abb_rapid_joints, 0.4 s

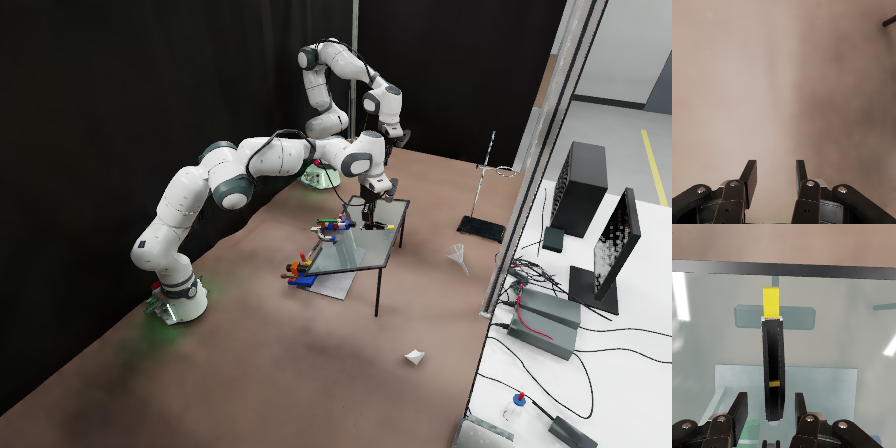R joints 21 35 35 -78 -22 106 45, 498 -20 268, 2 -1 -100, 18 -98 1, 42. L joints -20 -24 0 -144 0 117 -21, 375 407 282, -5 1 -100, 4 -100 -1, 36. Camera 954 -1103 1122, -39 70 -60, 88 48 0
T_ROB_R: MoveAbsJ [21.4,35.1,34.6,-77.5,-21.8,106.4,44.8], vmax, fine, tool0;
T_ROB_R: g_MoveTo 42.4;
T_ROB_L: MoveAbsJ [-19.6,-24.5,0.2,-144.2,0.1,117.0,-21.3], vmax, fine, tool0;
T_ROB_L: g_MoveTo 36.1;

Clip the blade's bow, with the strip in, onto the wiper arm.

T_ROB_R: MoveAbsJ [21.9,34.5,35.1,-73.4,-20.7,102.0,43.9], vmax, fine, tool0;
T_ROB_R: g_MoveTo 42.0;
T_ROB_L: g_MoveTo 35.5;
